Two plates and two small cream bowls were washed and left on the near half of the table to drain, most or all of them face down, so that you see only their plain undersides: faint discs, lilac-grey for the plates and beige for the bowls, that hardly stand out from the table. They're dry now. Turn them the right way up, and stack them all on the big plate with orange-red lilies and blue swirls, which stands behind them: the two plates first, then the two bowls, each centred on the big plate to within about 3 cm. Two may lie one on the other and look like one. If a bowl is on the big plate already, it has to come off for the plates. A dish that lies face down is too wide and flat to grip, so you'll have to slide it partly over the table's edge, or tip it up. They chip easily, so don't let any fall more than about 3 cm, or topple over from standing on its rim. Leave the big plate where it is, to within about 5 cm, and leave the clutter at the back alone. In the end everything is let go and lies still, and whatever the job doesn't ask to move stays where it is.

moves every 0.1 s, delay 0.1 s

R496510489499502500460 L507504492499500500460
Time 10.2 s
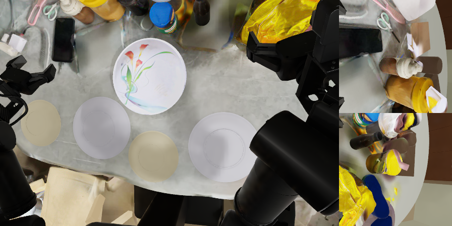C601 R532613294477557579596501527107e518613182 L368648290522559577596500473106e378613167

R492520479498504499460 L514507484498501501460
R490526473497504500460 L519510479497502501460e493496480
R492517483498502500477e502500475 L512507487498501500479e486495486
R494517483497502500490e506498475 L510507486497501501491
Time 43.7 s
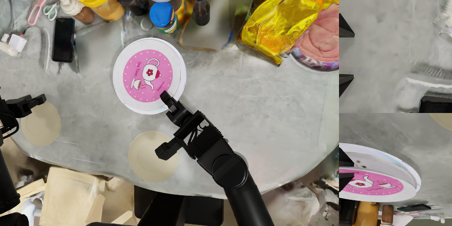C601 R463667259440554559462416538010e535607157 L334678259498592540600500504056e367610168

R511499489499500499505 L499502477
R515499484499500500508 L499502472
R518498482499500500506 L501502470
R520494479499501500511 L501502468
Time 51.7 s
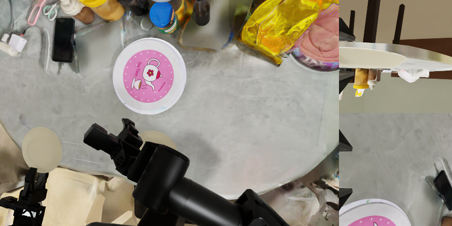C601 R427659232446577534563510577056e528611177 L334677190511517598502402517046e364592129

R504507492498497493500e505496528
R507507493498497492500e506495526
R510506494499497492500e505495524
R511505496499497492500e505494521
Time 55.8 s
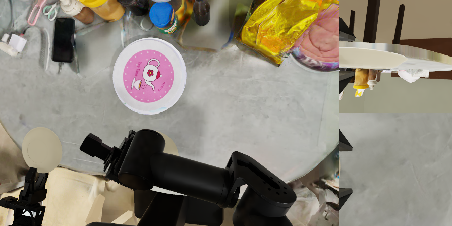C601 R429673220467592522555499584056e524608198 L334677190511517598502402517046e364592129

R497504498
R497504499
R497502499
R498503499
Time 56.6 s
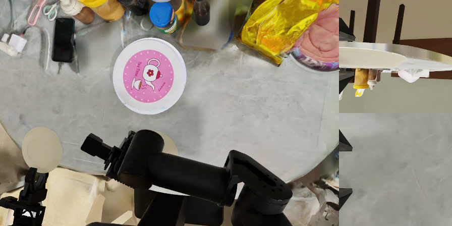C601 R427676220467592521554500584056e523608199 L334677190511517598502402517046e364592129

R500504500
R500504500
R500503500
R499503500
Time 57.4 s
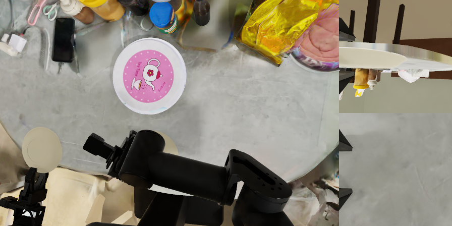C601 R427678220466592521554500584056e523608200 L334677190511517598502402517046e364592129

R500500500
hold
hold
hold
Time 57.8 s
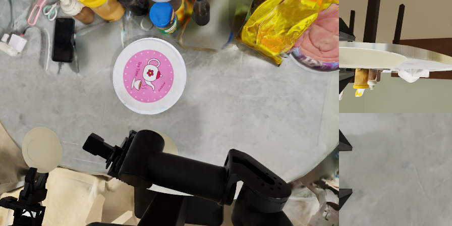C601 R427678220467592521554500584057e523608200 L334677190511517598502402517046e364592129

hold
L500500500500500500460
L500500500500500500460
L500500500500500500467
L500501500500500500480
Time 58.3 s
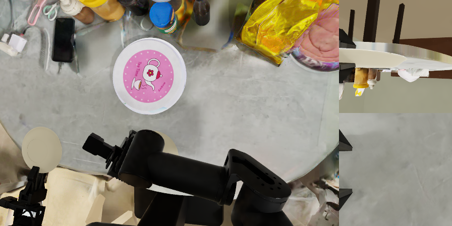C601 R427678220467592521554500584057e523608200 L334677190511517598502401517021e364592129

L500501500500500500480
L500501499499500500480
R501501499 L500486502
R502501499 L501471505
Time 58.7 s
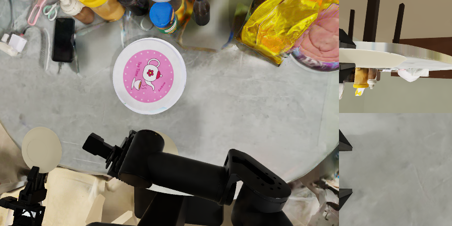C601 R427678220467592521554500584057e523608200 L334676191511517598502402517021e364591128

R502501498 L502470502
R505502497 L503471503502501502483
R507502495 L503468507502501503485
R508502494 L502466509502500503487
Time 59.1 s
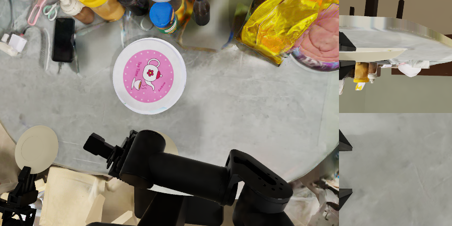C601 R428678220466592522555500584057e524608199 L334664194511517598504401516012e367584120

R511502491 L503466511502502505490
R514502489 L503467512502504507492e496476486
R514502489 L502471511502504507495e492477489
R518502486499501499500 L505475513499509509500
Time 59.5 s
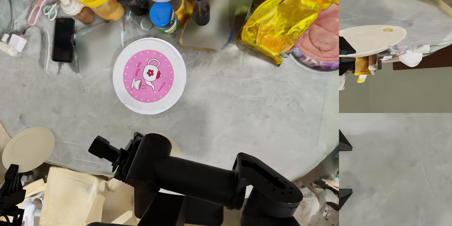C601 R432678218466592522555500584057e528607198 L334651199513515598513402513002e368577114

R523502483 L505471518500512511500
R525502481499501499500 L503467522501514514500
R525502481500501500500 L504469522501514514499
R525501480500501500500 L502480514505511521499
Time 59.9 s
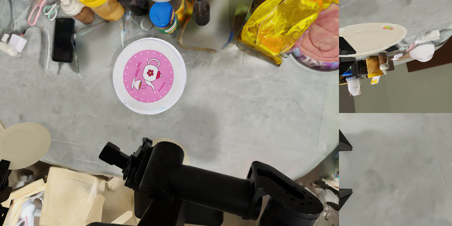C601 R440678213467592523557500582057e536606194 L336640206526520594531406511002e363570112

R525502480499501499500 L501491505510508528499e506499496
R524502480 L502496500514508534499e516506495
R525501480499501499500 L504498500515510541499
R525502479 L502497502518510545499
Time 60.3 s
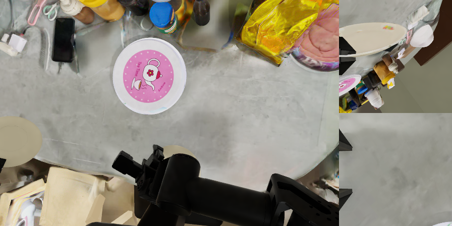C601 R450678207467592523558500581057e545602189 L336637208530523593573432493002e365570111

R525502480500501500500 L502497502519511546499
R521501482 L501499502519511546499e510525512
R519502482499501499500 L500498503519510547499e502526517
R513502487 L500500502517510546499
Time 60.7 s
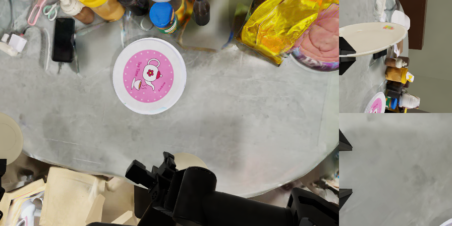C601 R458678202468591525560500580057e553597185 L337637208531522593595501469002e372580114

R509502490 L498499503517510544499
R506493492499504502500 L496499504514507534499
R505486493499508504500 L494497505511503523499e494514516
R501484495500508505500 L496497503508502518499e493507511
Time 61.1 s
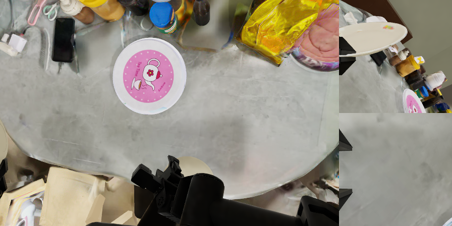C601 R462677199468591526564501577057e557595183 L337637208531522593572558462002e373590122

R499490498500504503500 L498499500503503510499
R500492498500503503500 L497498502502500503499
R500490500500504503500 L498498502
R500491498500504503500 L499498501e494495498
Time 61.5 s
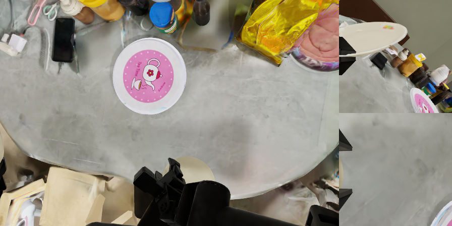C601 R462673199465590528569504572057e560592180 L337637209530521593564568463002e371592124

R499491499500504503500 Le492493497
R500493498500503502500 L502501499
R499493499500503502500
R499492499500503502500
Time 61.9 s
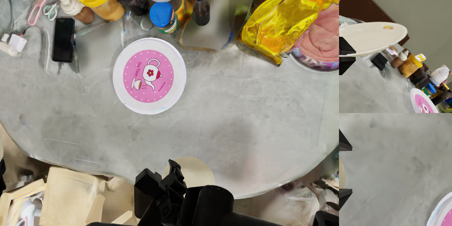C601 R462670198464588530573506568057e562591178 L337637209530521593564568464002e369590124

R499493499500503502500 Le491493497
R499496499 Le491493497
R499498499 L501501498
R499498500
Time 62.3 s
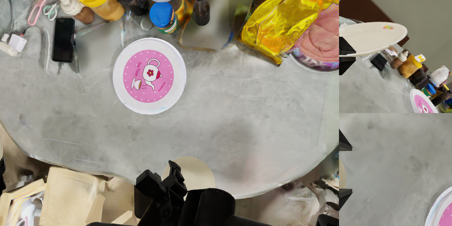C601 R462669198464588531574507567057e562590177 L337637209530521593563568464002e368589123

R499498500
hold
hold
hold
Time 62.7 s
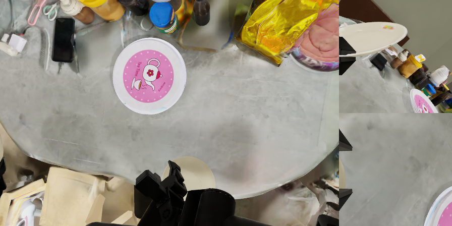C601 R462668198463588531574508566057e562590177 L337637209530521593564568464002e368589123

hold
hold
R504498494500506504500 L513502507500503503499
R507497488501512508500 L526503514499505506499
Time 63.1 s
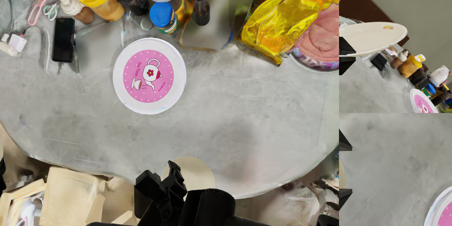C601 R462668199463587532576508565057e563589176 L338637209531522593562569463002e368589123

R508501484499509505500 L520500513500503505499
R508502482498509505500 L521499512501503505499e507498495
R508499485500512508500 L527502514500505507499e506497495
R508502483499508505500 L523502509499505505499
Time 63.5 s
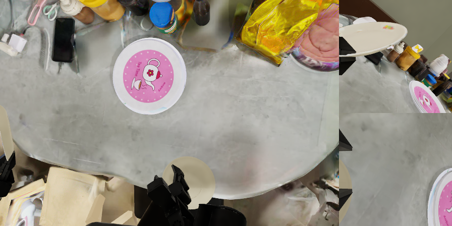C601 R465666195459581541585518550057e566585169 L349639216536527589552574457002e373590122

R509502483498508506500 L521501511500504505499
R509499485500512509500 L527503514500505507499
R509503484499509505500 L521499513501503504499e500495495
R507503482498508506500 L521499513501503504499e494491493
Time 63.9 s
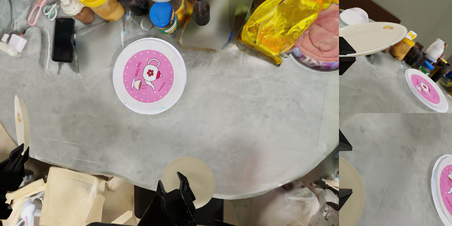C601 R468665191457578546589526539057e568582164 L357639220538529588544577455002e377591121

R508499485500512509500 L530505511499507507499
R507502484499508506500 L524501510500505505499
R506502483499508507500 L522500513501504505499e496496498
R508500486500512509500 L528503515501506507499e493495497
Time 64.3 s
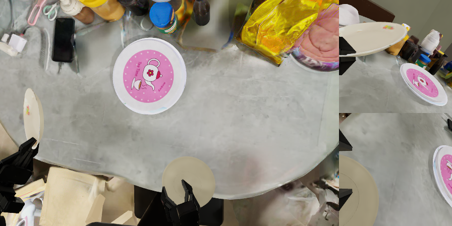C601 R471665187456573553590536526057e567581159 L366641225541533585535581452002e377589120

R506503484499508506500 L524501509500506504499
R505502484500507507500 L523501510500505504499
R508500485501511510500 L528504514500506507499e493498501
R506502485499508507500 L523500513501504504499e486494500
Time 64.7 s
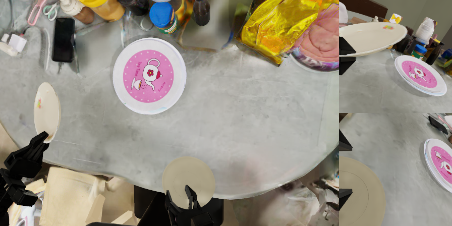C601 R474664183455566560587547513057e565581153 L376642230545537581523583449002e375589120

R506502484499508507500 L524501510500506505499
R508500486501511510500 L529506512500507507499
R506502485500507507500 L523501513502505504499e488500505
R505502485500507507500 L522501514501505504499e483499506
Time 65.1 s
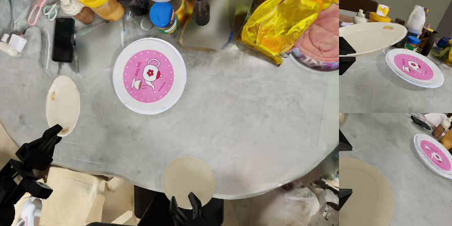C601 R478664178456560567582558502057e561583147 L386644235548541578512585448002e373589121

R508500485500510510500 L529506512500508507499
R505501485499507507500 L524502511501506504499
R505501485500507507500 L523502514501505504499e490505511
R507500486502510511500 L527506516501506507499e488507515
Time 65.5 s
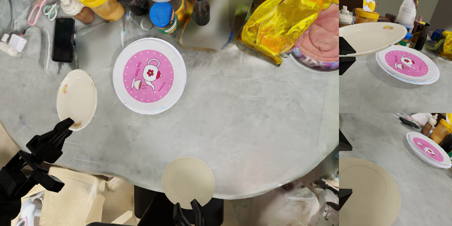C601 R481664174458555572574567493057e557584142 L395646240551545574502585448002e369590124

R504500485500506508500 L525502511502506504499
R503500486500506508500 L524502513502506504499
R507500487502509511500 L527505516501507507499
R503500487501506508500e489495482 L522501514501505504499e494510516
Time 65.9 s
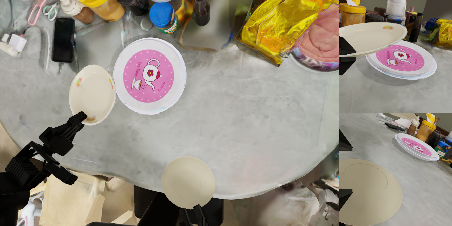C601 R484664169460547579562577486057e553585137 L405649244553549569489585448002e366593129

R503501487501507508500e489493481 L523500515502505504499e493509518
R509504486501510510500 L528505516502508506499
R503503489501507508500 L524502513502506504499
R503506491501507509500 L522503514502505504499
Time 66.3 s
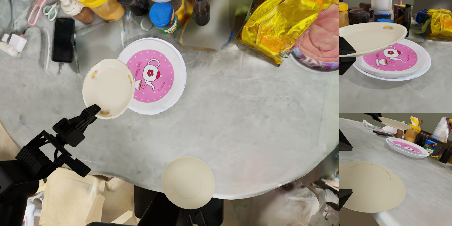C601 R487664164463539584548586481057e547584130 L416650250555552565477585452002e365599137

R504510488502509512500 L527507516502507506499
R503507491502507508500e485498487 L521503514502505503499
R502509492502507508500 L521503514501505503499
R503513490503509513500 L526509515501506506499
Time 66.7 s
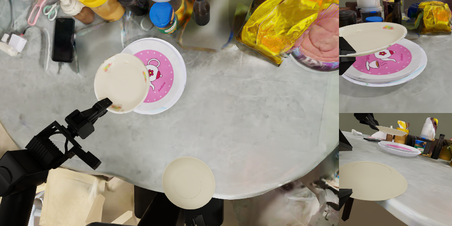C601 R488667160466532588533592480057e542584126 L423653254557555562468583455002e367603144

R502518494504510514500 L527510517502505504499e503512527
R502521499505510514500 L521513516502504502499e501509525
R500518509504508511500 L514516513501503502499
R499513514503505507500 L511514511
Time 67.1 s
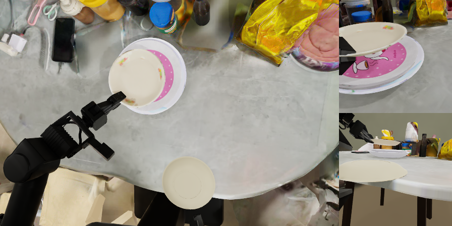C601 R488673158473521594511598481057e533588125 L432659260557557559461582458002e368607153

R498508512502503505500 L510510508
R498505511501501502490 L507508506
R497502511501500500490 L504507505e496501510
R497501511501500500493 L503506505e494500509
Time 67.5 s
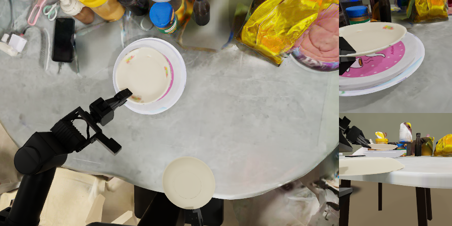C601 R488676162476518595504598483051e530592127 L435663262558557558460582459002e370609156

R497501509 L502506503
R498500508 L502504503
R498500507 L501504503
R498500507 L501503504
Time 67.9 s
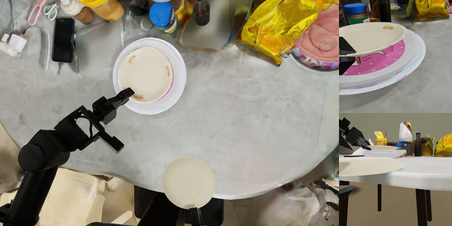C601 R487677165476518595504598483047e531592128 L436665263558558558460582459002e369609159

R498500507 L502503504
R498500506 L502502503
R498500503 L502501502
R498500501 L501500502e497500504
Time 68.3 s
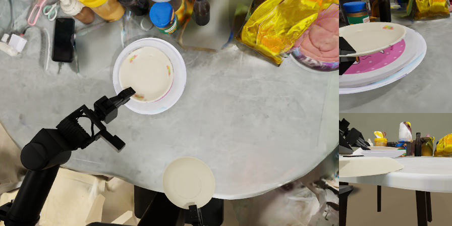C601 R487677167476517595504598483047e531593128 L436667263558558558460582459002e369609159

L501499502e496500504
hold
L500499502
hold
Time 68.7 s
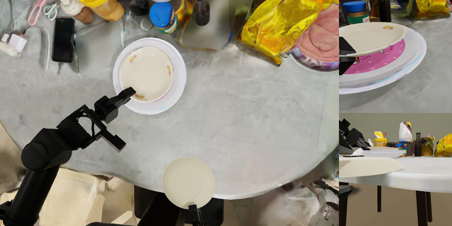C601 R486677167476517595504598483047e531593128 L437667264557557558460582459002e368609160

hold
hold
hold
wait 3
R500500500500500500460
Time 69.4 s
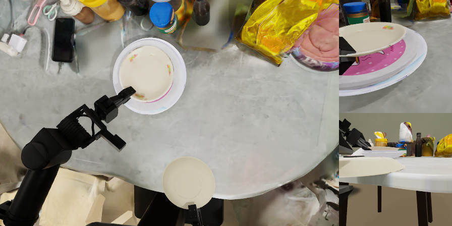C601 R486677167476517595504599483047e531593128 L437667264557557558460582459002e368609160

R500500500500500500460
R500500500500500500466
R501502500499500500480
R501501500499500500480
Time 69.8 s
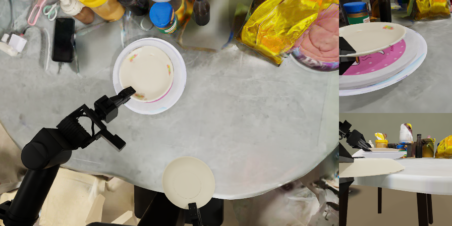C601 R486676168475516596504599484021e531593128 L437667264557557558460582459002e368609160

R501501500499500500480
R500487502 L500501500500501501514
R500472505 L500501500500501501507
R500471503
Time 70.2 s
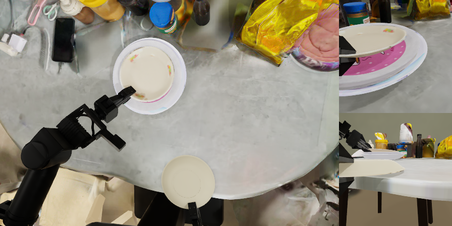C601 R486673169475517595505599484019e533591128 L437667264558557558460582459007e368609160

R501472506501500499483 L499501498
R502469510502500497485 L498501498
R502468511502500498487 L498500498
R504470514501499497489 L496498496500500500508
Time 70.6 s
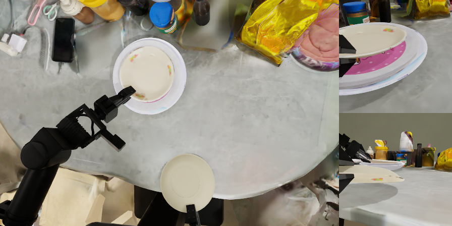C601 R486661173475515596507599486011e541585127 L436667264558558558459582459007e368609160

R505470517501497495491 L494498493500500500508
R505471518502497494493 L493499492500500500506
R506474521501495492495 L491498490500500500507
R507476523500493491500 L488497489500500500506
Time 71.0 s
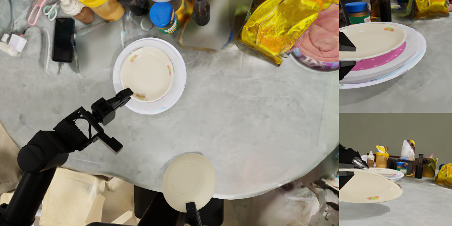C601 R487649181472517594518598487004e551580130 L434666261557558558459582459016e365607157

R506476523502493492500e523488513 L489497489
R506477523502492492500e523487515 L487495487500500500508
R508477525501491490498 L485492485500500500507
R507479523502492492498 L485493486499500500505
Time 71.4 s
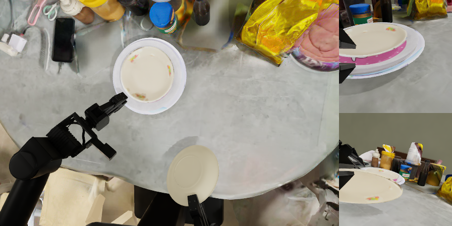C601 R489641190464520591531595491004e559577135 L429664257557557559460582459024e362605154

R503487513507493486498 L480491486499500500540
R500494504510494478498 L472487487500500500540
R501500500508496482498 L477490490500500501540
R502500499510495478498 L476491491500500501522e479482493
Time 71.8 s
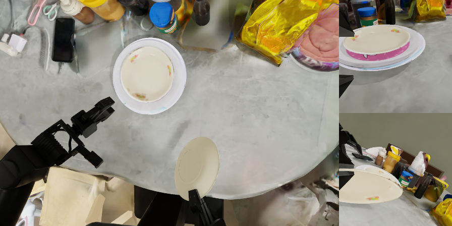C601 R490637195461521589555584504004e562575138 L420659252557557559460582459069e354598148

R501499499513493469498 L472487490500500500511e475478493
R502502500511494472498 L471490492
R504502500512494471498 L473489491
R503500500515492465498 L470487490
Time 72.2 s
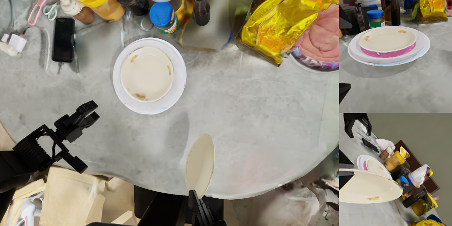C601 R489637194460521589580556522004e561573135 L411654249557557559460582459080e347592146

R505501501513494469498 L473489491
R504499502513494470498 L473490491
R501497501515492465498 L471487490
R503497502513493470498 L472489491
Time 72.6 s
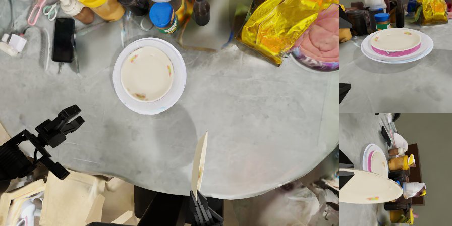C601 R490637194460521589592505539004e561568131 L400649246558557559460582459080e341584142

R502497501514493468498 L486495494
R500498500517491460498 L497499497
R501497501515492464498
R501497501512493470498
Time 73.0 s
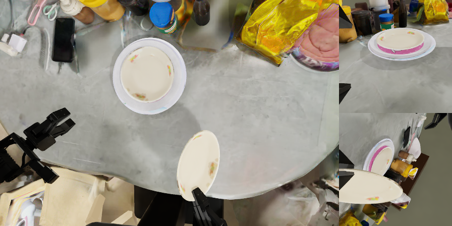C601 R490637194460520589574450545004e562561128 L394647244557557559460582459080e338579141

R495499514506493479498
R490501528501493486498
R491499527501494491498
R491499528501494491498e505509510
